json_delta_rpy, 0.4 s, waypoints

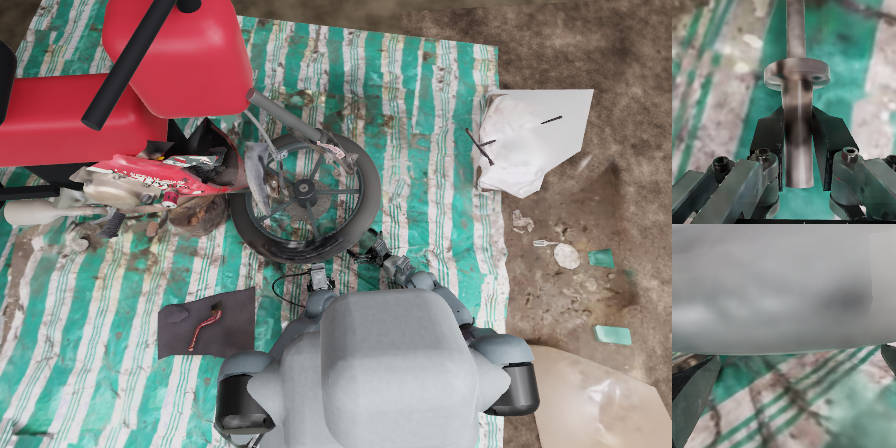R 458 -18 67, 69 69 -24, 69 -72 -6, 101. L 332 107 22, 47 5 -88, 12 -99 0, 17. Camera 31 57 1465, 32 -1 -95, -7 -100 -1

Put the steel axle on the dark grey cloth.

{"right": {"position": {"x": 16.3, "y": 7.6, "z": 26.1}, "rotation": {"roll": 1.9, "pitch": -2.9, "yaw": -0.6}}, "left": {"position": {"x": -55.3, "y": -0.8, "z": 10.2}, "grip": 0.00}}
